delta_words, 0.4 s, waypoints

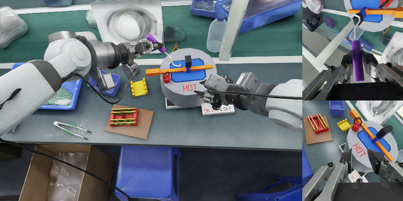R 83 619 349, -51 66 56, 54 -26 80, 34. L -43 517 451, 63 53 57, -75 62 25, 18. Camera 850, -11 89 45, 99 12 0

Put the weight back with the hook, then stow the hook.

R right 14 down 14 away 3 tipaway 7 ccw 11 tipright 11 open 1 L left 12 down 5 near 3 tipnear 8 ccw 12 tipright 10 close 18
